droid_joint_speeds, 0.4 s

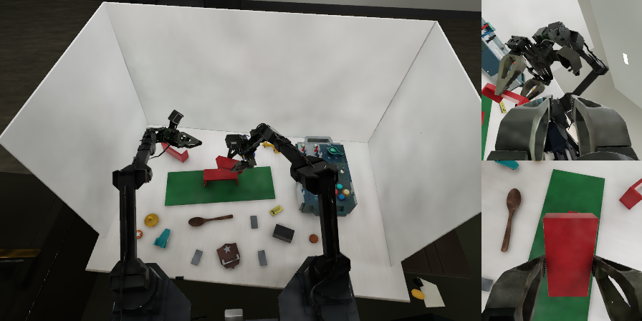R joints 16 35 -12 42 67 -102, 449 -8 154, -12 63 -77, 98 21 2, 56. L joints 2 63 -41 -91 116 48, 492 117 251, -37 -91 17, -39 32 86, 20. Camera -167 -8 1059, 57 -4 -82, -6 -100 1

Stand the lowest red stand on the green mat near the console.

[0.06, 0.00, -0.01, -0.71, 0.03, 0.56, 0.78, 0.00, 0.00, 0.00, 0.00, 0.00, 0.00, 0.69]
